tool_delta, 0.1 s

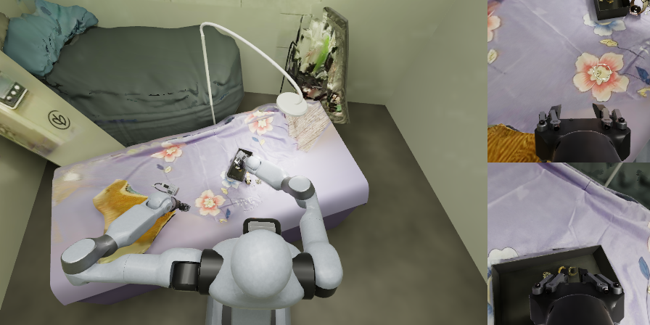R -16 1407 855, -26 77 59, 60 -35 72, 20. L -307 1323 522, 17 93 34, 89 0 -45, 61. Camera 1439, 0 86 51, 100 -1 0

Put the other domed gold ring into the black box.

R502499493501499500508 L500500500500500500501
